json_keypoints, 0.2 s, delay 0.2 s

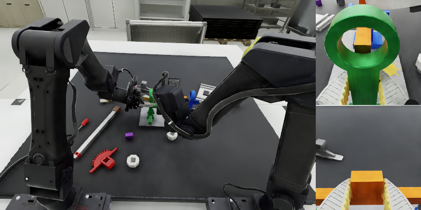R 349 -14 136, 97 0 -25, 0 -100 0, 26. L 360 64 90, 3 -97 -26, -100 -2 -1, 22. Camera -155 38 522, 76 -1 -65, 2 -100 4
{"right": {"points": [232.6, -13.3, 165.8, 348.9, 9.0, 135.9, 348.7, -36.6, 135.9]}, "left": {"points": [357.1, 179.6, 121.3, 339.3, 63.3, 89.9, 381.2, 64.3, 90.3]}}

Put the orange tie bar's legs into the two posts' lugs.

{"right": {"points": [231.7, -15.5, 164.2, 347.8, -6.2, 133.8, 347.8, -26.2, 134.0]}, "left": {"points": [357.3, 179.7, 121.4, 340.2, 63.3, 90.2, 380.7, 64.3, 90.5]}}
